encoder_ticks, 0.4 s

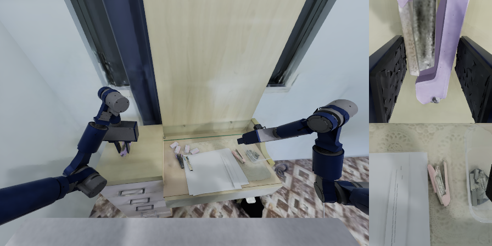R joints -57 63 86 -132 39 122 20, 513 -309 200, 54 9 -84, 17 -98 0, 86. L joints -130 -97 121 -99 -14 140 -43, 495 296 146, -1 12 -99, 8 -99 -12, 34. Torso joints 406. Base. Camera 117 0 657, 75 0 -66, 0 -100 0
1401,2766,3025,551,2493,3441,2274,86,570,945,3426,927,1892,3637,1560,34,406,0,0,2048

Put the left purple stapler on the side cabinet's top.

1401,2766,3025,551,2493,3441,2274,86,599,961,3437,927,1896,3607,1570,47,406,0,0,2049
